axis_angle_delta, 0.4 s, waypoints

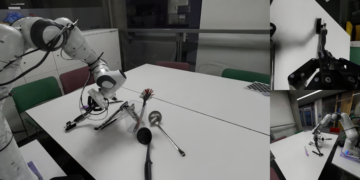R 465 205 89, -47 54 -70, -16 73 67, 10. Camera 28 -656 639, 65 64 -42, 68 -73 -6

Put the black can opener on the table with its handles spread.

position: 0.5 1.3 -0.6; rotation: 0.67 0.73 0.10 1.0; gripper: 0.0
